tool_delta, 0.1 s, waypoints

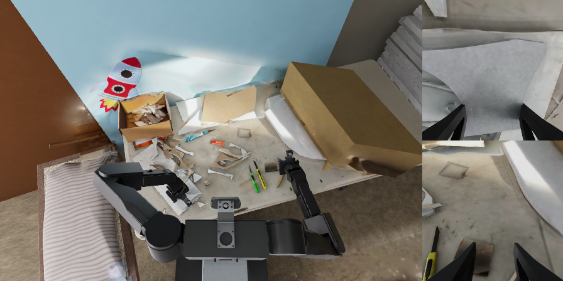R 355 1247 554, -17 58 80, 98 0 20, 41. L -197 1315 382, 0 100 0, -73 0 -68, 54. Camera 1355, -2 88 48, 100 2 0

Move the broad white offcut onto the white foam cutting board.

R500500500501499499501 L501502510500499499490
